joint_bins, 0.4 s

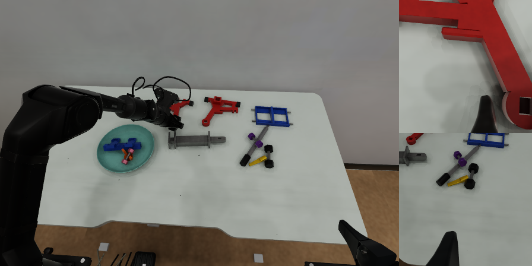R joints 3 -1 -25 2 67 -2, 95 -285 305, 78 9 -63, 12 -99 2, 99. L joints -18 139 -85 -20 5 26, 507 122 29, 51 -23 -83, -42 -91 0, 53. Camera 10 -9 658, 58 3 -82, 6 -100 0

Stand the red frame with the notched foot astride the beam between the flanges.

128 128 128 128 128 128 253 128 136 120 131 129 124 134
